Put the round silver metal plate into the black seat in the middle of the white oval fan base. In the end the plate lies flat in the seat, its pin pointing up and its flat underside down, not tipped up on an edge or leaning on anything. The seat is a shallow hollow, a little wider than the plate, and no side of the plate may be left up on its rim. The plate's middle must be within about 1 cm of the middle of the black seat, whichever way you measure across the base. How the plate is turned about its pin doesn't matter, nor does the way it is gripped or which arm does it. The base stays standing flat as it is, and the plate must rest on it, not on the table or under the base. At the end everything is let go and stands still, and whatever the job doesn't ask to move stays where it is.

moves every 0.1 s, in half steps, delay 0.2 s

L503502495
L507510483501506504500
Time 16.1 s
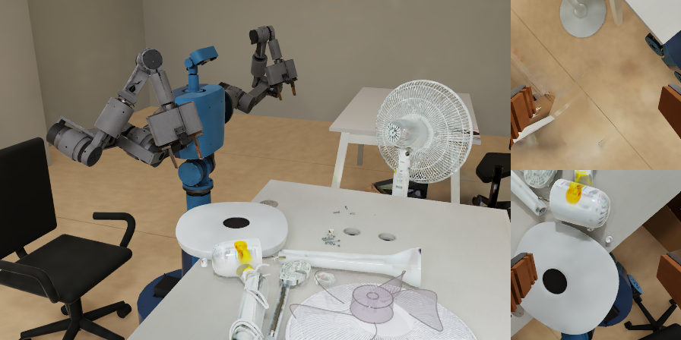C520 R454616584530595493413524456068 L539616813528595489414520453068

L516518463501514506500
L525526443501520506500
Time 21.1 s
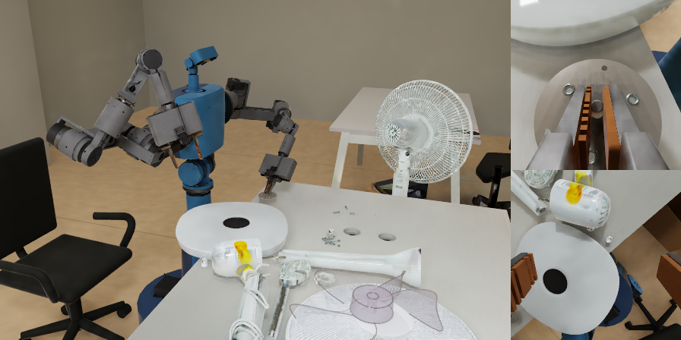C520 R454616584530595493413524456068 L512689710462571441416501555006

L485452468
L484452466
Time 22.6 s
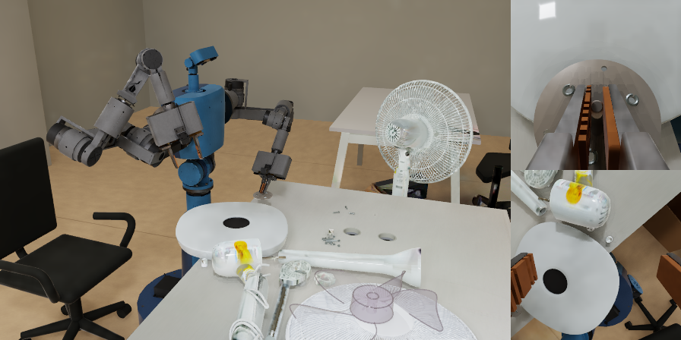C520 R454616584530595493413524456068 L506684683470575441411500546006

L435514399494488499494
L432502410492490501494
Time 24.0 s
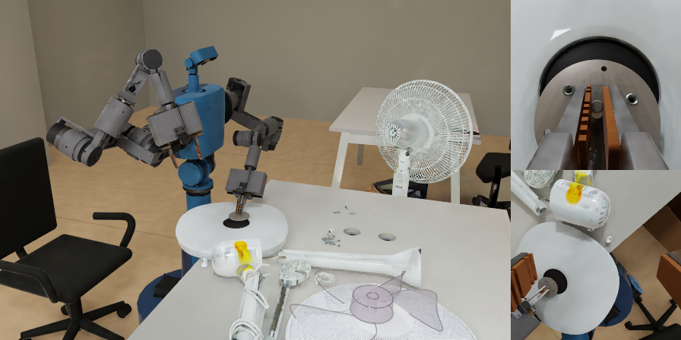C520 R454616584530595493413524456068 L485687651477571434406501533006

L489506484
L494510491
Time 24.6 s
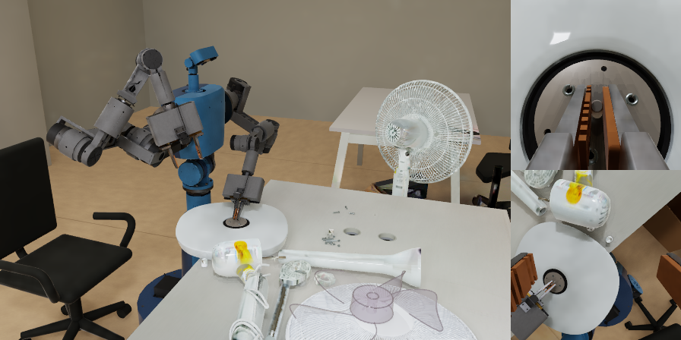C520 R454616584530595493413524456068 L483691647477571434406501534006

L500502498
L500502500500498500514
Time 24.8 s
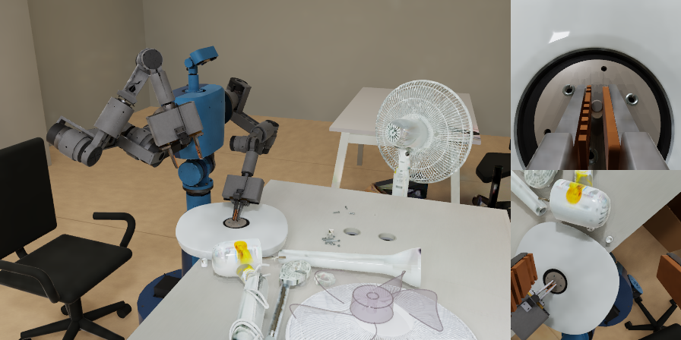C520 R454616584530595493413524456068 L483691647477571434406501534006

L500500500500498500512
hold
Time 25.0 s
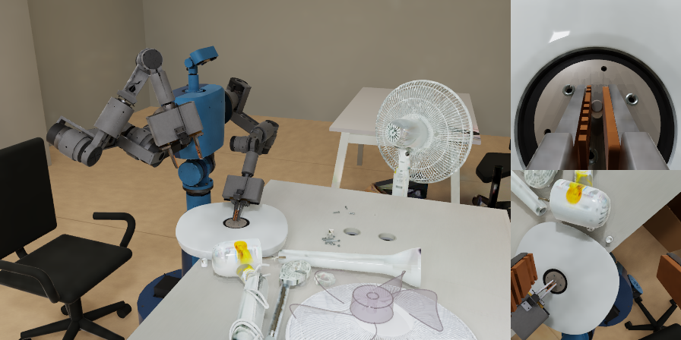C520 R454616584530595493413524456068 L483691647478571433406501533014

hold
hold
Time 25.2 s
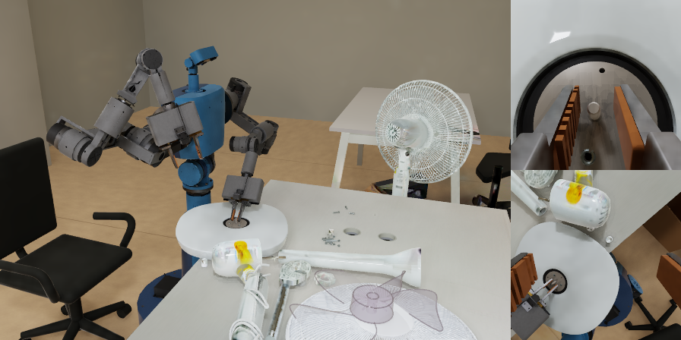C520 R454616584530595493413524456068 L483691647478571433406501533018

hold
L500484500500500500510
L500468500500500500510
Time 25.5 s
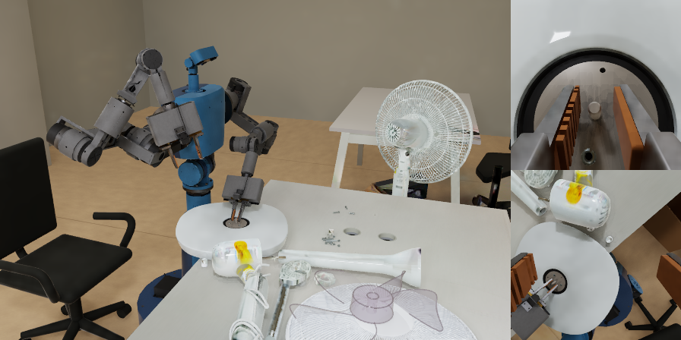C520 R454616584530595493413524456068 L483691647478571433406501533018

L503440508500500500526
L507418515500500500524
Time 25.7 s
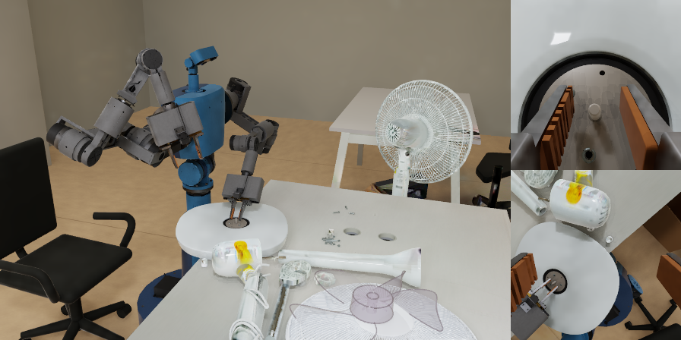C520 R454616584530595493413524456068 L483689647478571433406501533026

L510414527500502500521
L516418536500500498516
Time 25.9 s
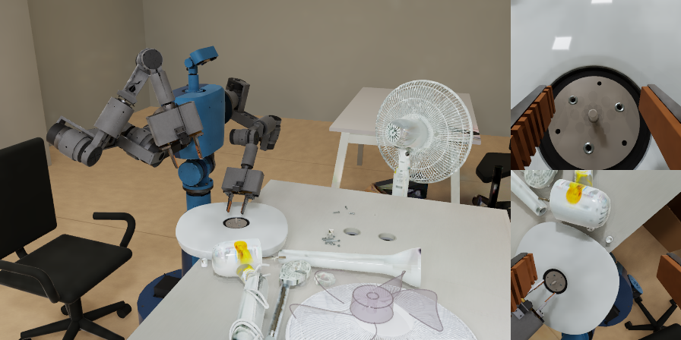C520 R454616584530595493413524456068 L483679648477571433406501533051

L511456520
L505490503
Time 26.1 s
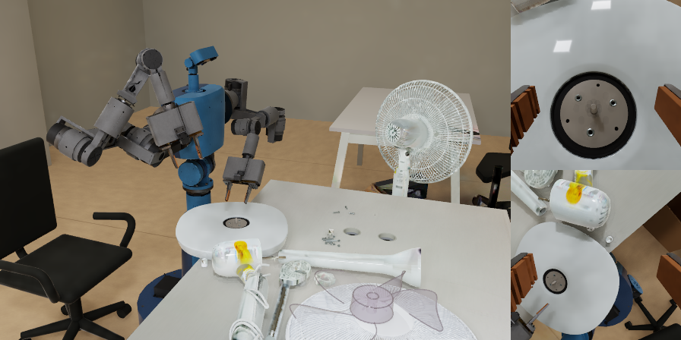C520 R454616584530595493413524456068 L485670652477571434406501533067

hold
hold
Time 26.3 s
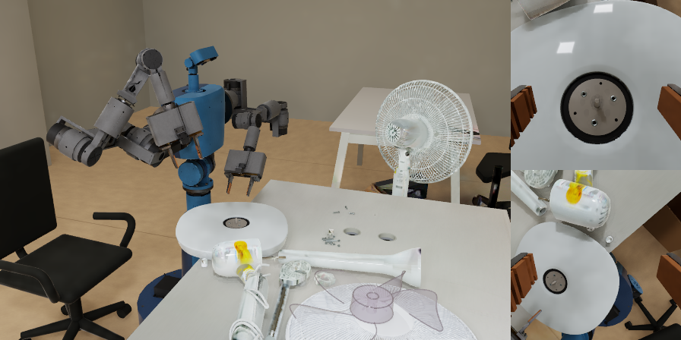C520 R454616584530595493413524456068 L485669653478571433406501533067

hold
hold
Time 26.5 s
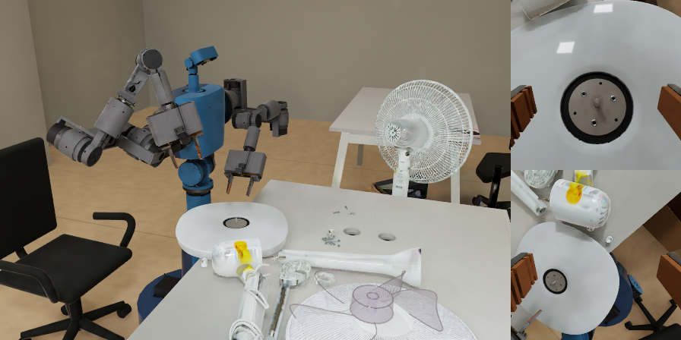C520 R454616584530595493413524456068 L485669653478571433406501533067

hold
hold
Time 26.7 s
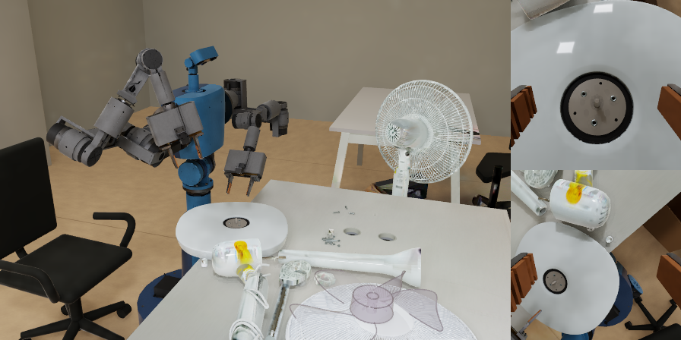C520 R454616584530595493413524456068 L485669653478571433406501533067

hold
hold
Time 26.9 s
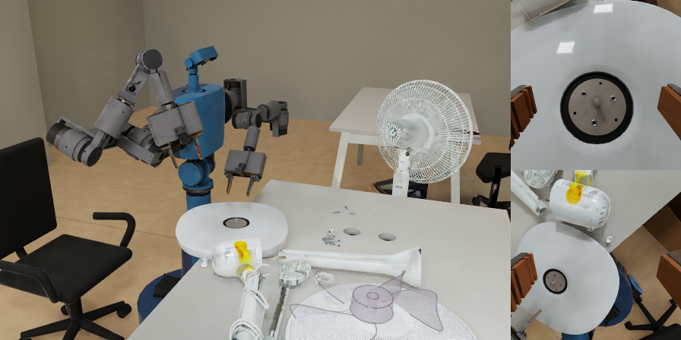C520 R454616584530595493413524456068 L485669653478571433406501533067

hold
hold
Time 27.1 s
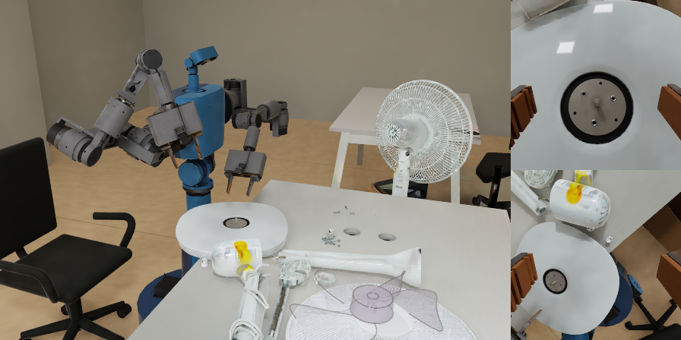C520 R454616584530595493413524456068 L485669653478571433406501533067

hold
hold
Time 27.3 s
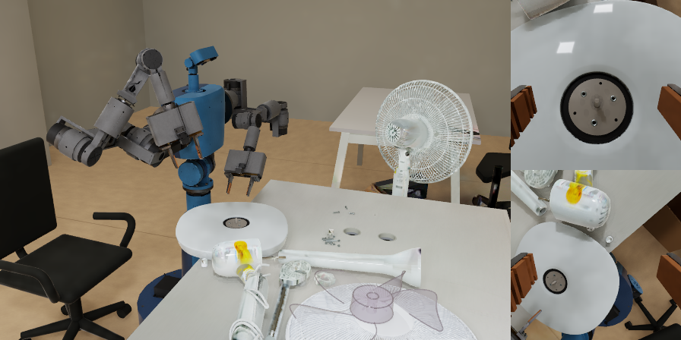C520 R454616584530595493413524456068 L485669653478571433406501533067

done
